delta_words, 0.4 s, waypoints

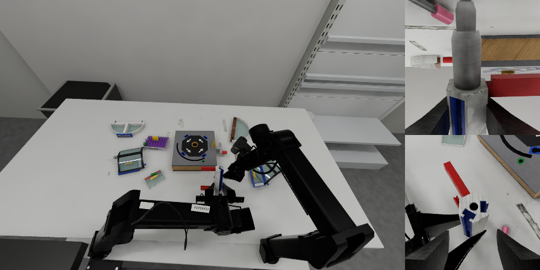R 114 557 287, -61 80 2, 51 37 77, 48. L 84 630 269, 2 44 90, -100 1 2, 32. Camera 739, 3 77 64, 100 -3 0

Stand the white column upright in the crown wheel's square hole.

R left 30 down 40 away 1 cw 1 L away 1 tipaway 0 close 32
